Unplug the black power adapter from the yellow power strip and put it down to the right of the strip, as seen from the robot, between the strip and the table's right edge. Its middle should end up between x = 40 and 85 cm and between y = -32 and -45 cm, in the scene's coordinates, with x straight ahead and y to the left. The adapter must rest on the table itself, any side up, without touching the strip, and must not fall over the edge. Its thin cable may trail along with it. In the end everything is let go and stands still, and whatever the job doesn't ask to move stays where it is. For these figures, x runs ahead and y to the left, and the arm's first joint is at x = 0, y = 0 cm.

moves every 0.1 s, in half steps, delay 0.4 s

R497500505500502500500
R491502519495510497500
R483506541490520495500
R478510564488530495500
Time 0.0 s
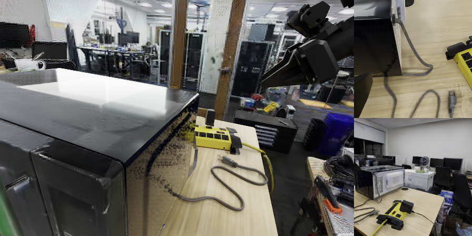C523 R542516339431564534544500590087

R473518582486538494500
R471528595483544493500
R473536609482550491500
R476548619482554491500
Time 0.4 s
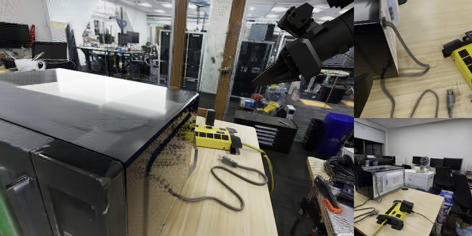C523 R539517344435567537551502586086

R483560625483558493500
R490570627485558492500
R500578626487558493500
R510584618489556493500
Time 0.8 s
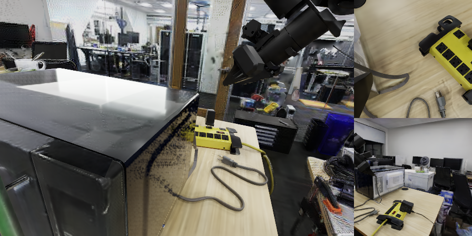C523 R534524365453575547576507565086

R517586608492552494500
R522584596494548495500
R526578582496542495500
R526566563498534494500
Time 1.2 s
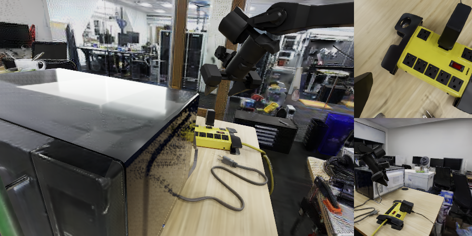C523 R533539390478582553595506530086

R523548545499526496500
R513530527499516498500
R504510511500506500500
hold
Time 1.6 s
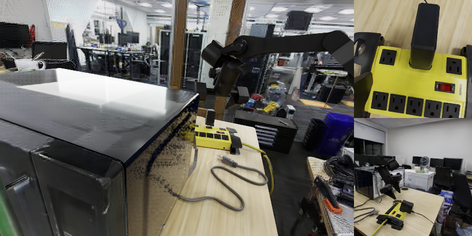C523 R538556409499585553600502498086

hold
hold
hold
hold
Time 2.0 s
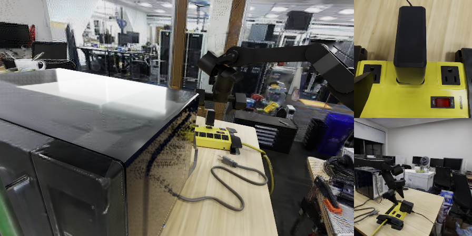C523 R541562413506585552599500489086

hold
R497508509503500501472
R493514519505500503472
R493516517505500503485
R495518518504500501506
R496520520
R495522518504500501500
R497522518
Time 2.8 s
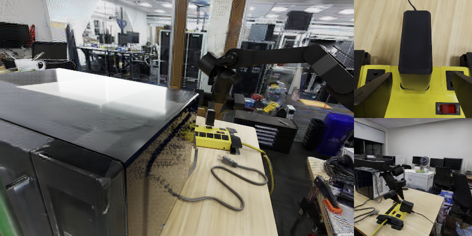C523 R540563415504584554599502489055

R499522517
R500520515502500499491
R502516512502500499491
R502510506499500498460
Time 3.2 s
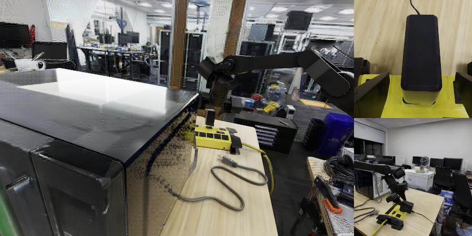C523 R539567419504582557599503489057

R501504502499500498460
R501500502500500500464
R500500500500500500473
R502502499500500500473
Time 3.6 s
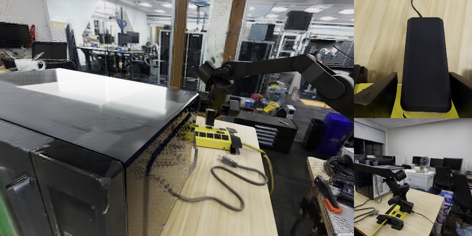C523 R539570422504582558599503489040

R501500502500500500473
R501496502
R501488504
R502476508503498501490
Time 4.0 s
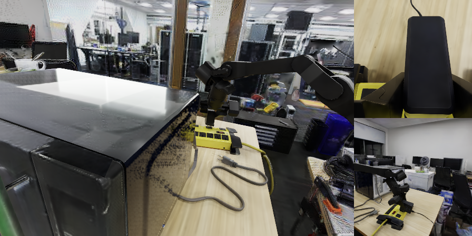C523 R539570422504582557599503489028

R504468513
R504470513
R506464519508498504490
R510460524509496503490
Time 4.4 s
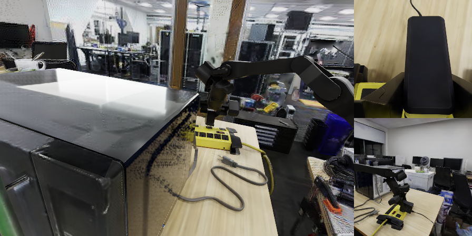C523 R539570422504583556599503490028

R509470520507494502490
R503484510503496501490
R504482511505494503490
R506478519505494503490
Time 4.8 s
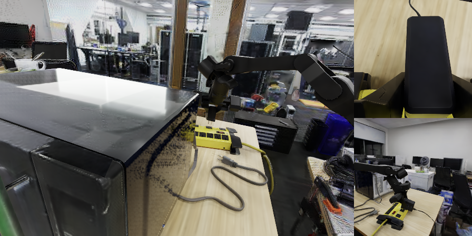C523 R540565425502581559600504491028

R507482515504496501490
R502488506
hold
R496496499
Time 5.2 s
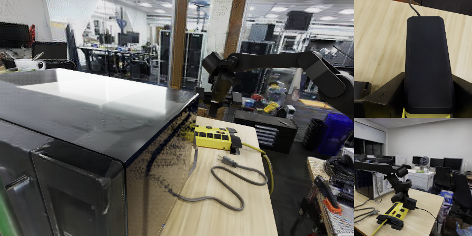C523 R541562427499579561600505495028

hold
hold
R507520517499492498490
R523570547496478493490
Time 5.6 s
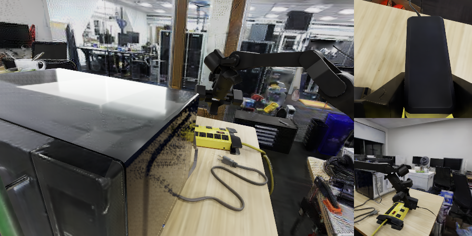C523 R541560429498579562600505497028

R541612571492468488490
R541602558494472487490
R519548526498486494490
R499504504
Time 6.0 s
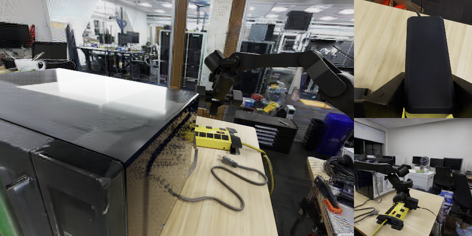C523 R542563431496579561600505500028

R495496497
hold
hold
hold
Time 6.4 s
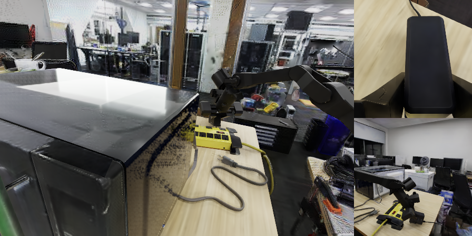C523 R549579440492581558599499515028

hold
R500506500
R500512500
R500514500
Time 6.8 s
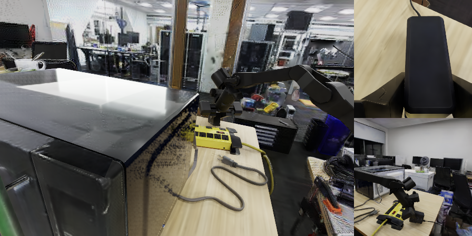C523 R548579440491581558599500515028

R500512500
R500508500
R500506500
R499504498498500501540
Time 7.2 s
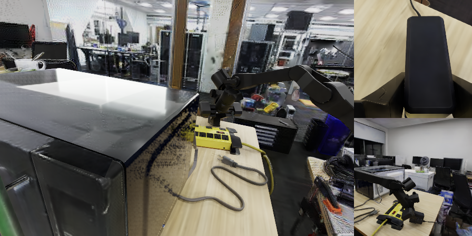C523 R548580439491581558599500515028

R499504498498500501540
R500506500497500499540
R501502502499500498535
R502490493500498500514
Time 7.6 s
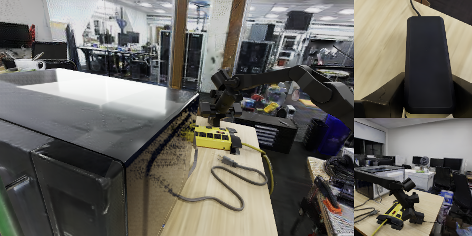C523 R548580440491581558599500515029

R502482487500500500508
R501482489
R499478490
R502478487
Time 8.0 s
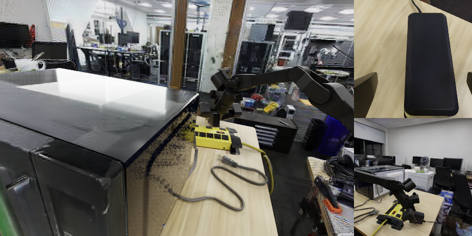C523 R548580439491582557599500515083

R504474486
R503474484
R502476485
R501484491
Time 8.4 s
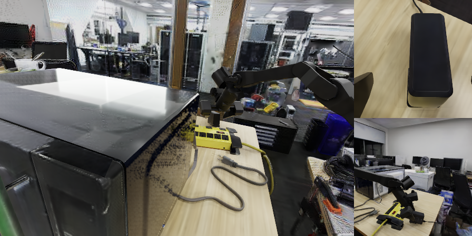C523 R548576437491581557599500516085

R501482491
R502480487
R502474487
R502472487
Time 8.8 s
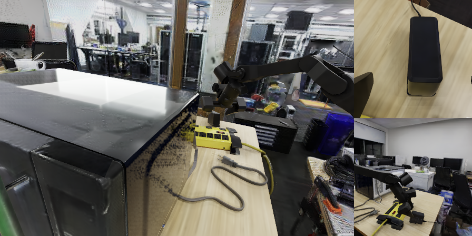C523 R549571434491581558599500515085

R504472486
R502476487
R503478489
R503474489
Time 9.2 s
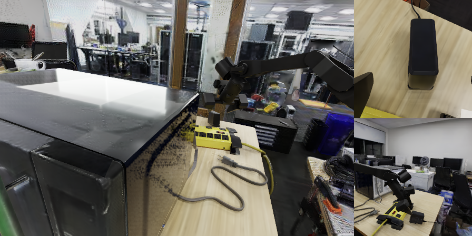C523 R549567432491581558599500515085

R502474487
R501482491
R501494497
hold
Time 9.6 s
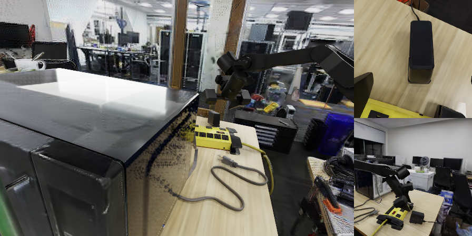C523 R550562430491581558599500515085

hold
hold
hold
hold
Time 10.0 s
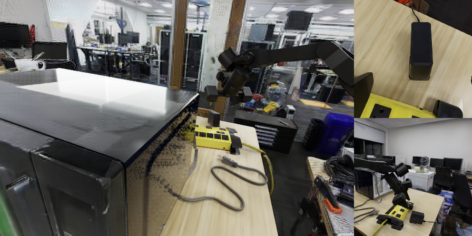C523 R550559428491581558599500516085

hold
hold
hold
hold
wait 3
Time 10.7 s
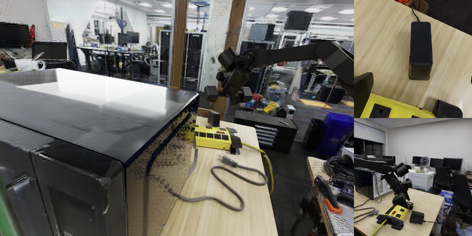C523 R550559428491581558599500515085

hold
hold
hold
hold
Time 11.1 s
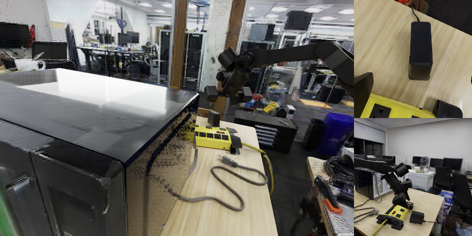C523 R550559429491581558599500515085

done
